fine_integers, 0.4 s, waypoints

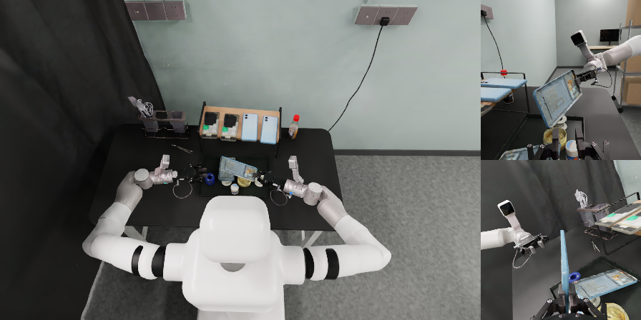R 421 -83 189, 37 93 -1, 86 -35 -37, 5. L 427 143 190, 14 -99 -1, -99 -14 1, 21. Camera -173 -7 1263, 53 -1 -85, 1 -100 1
42133,-8339,18897,-15830,-6807,-12008,480,42712,14324,19000,13186,-11380,13031,2133

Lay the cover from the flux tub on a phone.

42462,-8578,19163,-14388,-9401,-12043,0,42533,12235,19148,12557,-11801,12499,2168
